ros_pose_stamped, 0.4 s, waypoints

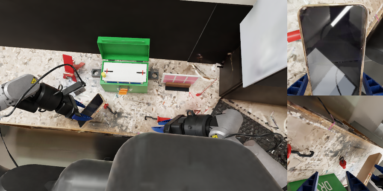R 213 -32 128, 3 67 -74, -54 64 55, 39. L 244 280 97, -12 -56 -82, -66 -57 49, 75. Camera 125 17 914, 26 2 -97, 8 -100 0
right_pose: {position: {x: 0.2127, y: -0.0318, z: 0.1284}, orientation: {x: -0.255, y: 0.897, z: 0.341, w: 0.115}}
right_gripper: {position: 0.0386}
left_pose: {position: {x: 0.2437, y: 0.2795, z: 0.0966}, orientation: {x: 0.884, y: -0.356, z: 0.053, w: 0.296}}
left_gripper: {position: 0.0751}

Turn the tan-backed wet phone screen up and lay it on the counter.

right_pose: {position: {x: 0.2244, y: -0.0341, z: 0.1025}, orientation: {x: -0.453, y: 0.856, z: 0.209, w: 0.133}}
right_gripper: {position: 0.0387}
left_pose: {position: {x: 0.2474, y: 0.3276, z: 0.0715}, orientation: {x: 0.936, y: -0.314, z: 0.016, w: 0.162}}
left_gripper: {position: 0.0506}
